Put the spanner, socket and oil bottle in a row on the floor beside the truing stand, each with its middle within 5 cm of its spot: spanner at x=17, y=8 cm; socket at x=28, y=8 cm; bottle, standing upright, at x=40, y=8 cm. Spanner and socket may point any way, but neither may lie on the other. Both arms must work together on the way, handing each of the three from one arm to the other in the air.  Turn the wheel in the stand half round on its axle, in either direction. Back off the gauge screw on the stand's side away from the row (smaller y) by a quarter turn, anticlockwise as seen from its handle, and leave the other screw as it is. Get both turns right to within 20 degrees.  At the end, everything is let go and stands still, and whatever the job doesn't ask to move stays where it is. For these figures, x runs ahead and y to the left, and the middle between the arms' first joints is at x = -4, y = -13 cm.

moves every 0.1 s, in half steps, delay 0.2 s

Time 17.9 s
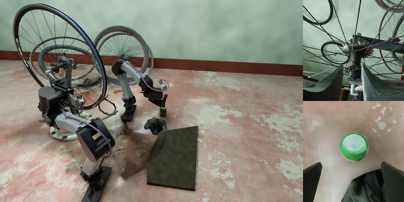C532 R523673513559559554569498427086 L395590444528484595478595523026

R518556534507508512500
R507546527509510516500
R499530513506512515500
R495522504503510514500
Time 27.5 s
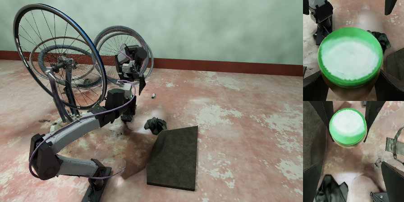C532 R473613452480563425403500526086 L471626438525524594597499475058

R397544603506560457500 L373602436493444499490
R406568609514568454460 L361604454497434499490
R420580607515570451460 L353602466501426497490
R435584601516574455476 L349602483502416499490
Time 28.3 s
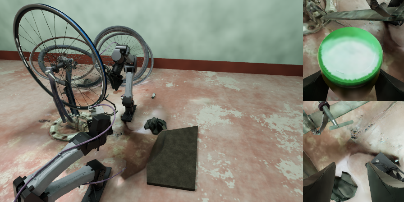C532 R441626484456577455453523585046 L431651424468525591594495534058

R468578586511576468500 L364574505489436504490
R475574589509576468500 L366578504480450504490
R481572592510574470500 L370580502475460501490
R489568592510572470500 L369582496474472500490
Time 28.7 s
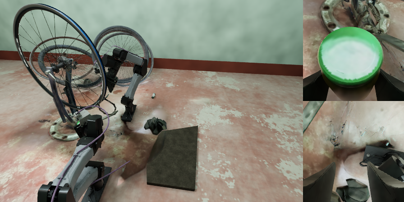C532 R429638502453588489512519597046 L402657426425519564563488577058

R494566593509572468500 L372586493473480498490
R498564598507574469500 L373586484474486495490
R501566599505574468500 L376584481478492494490
R505566604501574470500 L375576477483496494490
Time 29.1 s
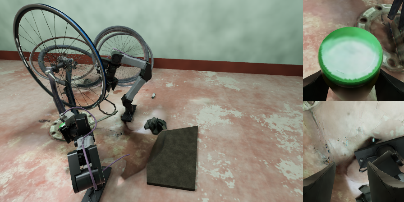C532 R426647520466593514560510579046 L375665424412522542542495590058

R511564608499576470500 L372562480488498496490
R520566615496576474500 L368552482493502499490
R526566619495578476500 L364542483497506503490
R538568623494578479500 L375552477498508505490
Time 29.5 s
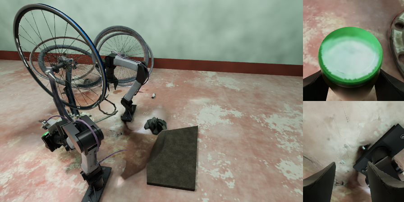C532 R425655540488596526592501539046 L351675417409525532532499595058

R547568623493578483500 L386564472498510505490
R560572623493578488500 L423578479498510501490
R566572622493580492500 L452584489497510499490
R569576619492582497500 L484580504499512496490
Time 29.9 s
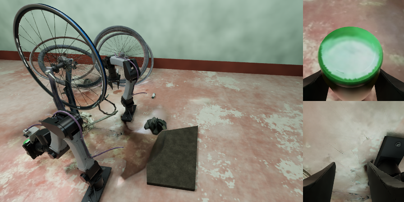C532 R429664561505597525600495498046 L331682411407521530530500595058

R567574620492582501500 L499574507499510496490
R566566616497578508500 L504560505499506496490
R562558617503576512500 L505550502
R550552594505562513500 L504532500
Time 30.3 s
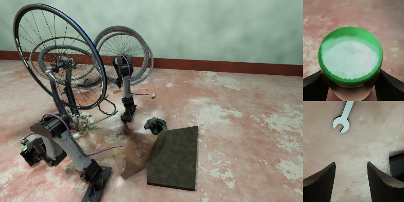C532 R442678586517597515585492449046 L326695410408521533534500594058

R539550571503548514500 L503518501
R520546539502530510500 L503512501
R509546522501516508500 L503510501
R499530507500506506500 L504512500
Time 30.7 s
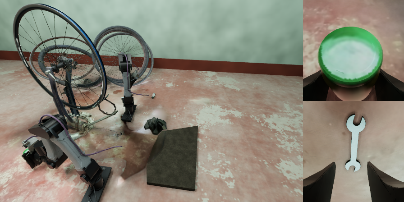C532 R451687600517598512567497426046 L326697411408521533534500594058

R496522491495504504500 L504512500
R498520484493502503500 L504512500
R498520484493502503500 L504508500
R498518484493502503500 L502504499
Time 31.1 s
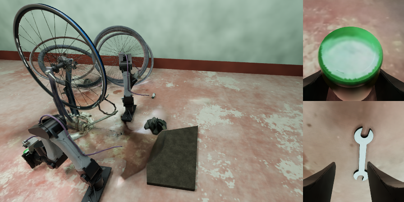C532 R451689603517597515566501425046 L327698411408521533534500594058

R498518484493502503500
R498516484493502503500
R499512487494502502500
R500506494
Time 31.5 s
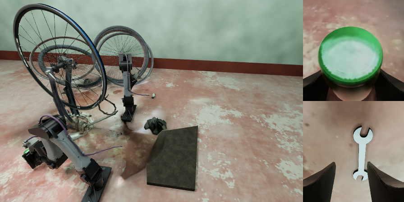C532 R450690602516598513566499425046 L327698411408522534535500594058

R500502496
hold
hold
hold
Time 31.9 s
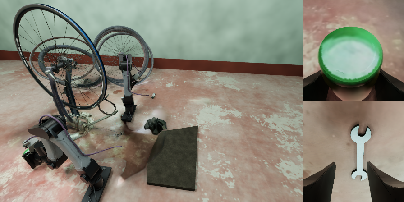C532 R450691601515598512565499424046 L327698411408522534535500594058

hold
R497508486 L502502499500500500530
R491516473 L502502499500500500530
R488524464 L502502499500500500525
R487522468 L504508499
